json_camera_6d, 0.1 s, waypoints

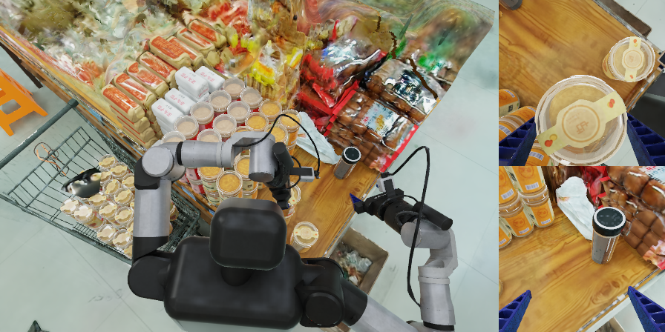R 401 85 1042, -27 -40 88, 95 -28 16, 103. L 128 94 1012, 38 43 82, 1 88 -47, 88. Camera 1200, 0 -46 -89
{"right": {"position": [0.401, 0.085, 1.042], "rotation": [-0.184, -0.871, -0.456, 0.946, -0.283, 0.159], "gripper": 0.103}, "left": {"position": [0.128, 0.094, 1.012], "rotation": [0.924, -0.189, -0.332, 0.014, 0.885, -0.466], "gripper": 0.088}}

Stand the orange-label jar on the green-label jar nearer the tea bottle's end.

{"right": {"position": [0.401, 0.085, 1.042], "rotation": [-0.184, -0.871, -0.456, 0.946, -0.283, 0.159], "gripper": 0.103}, "left": {"position": [0.128, 0.097, 1.015], "rotation": [0.921, -0.199, -0.336, 0.017, 0.880, -0.474], "gripper": 0.103}}
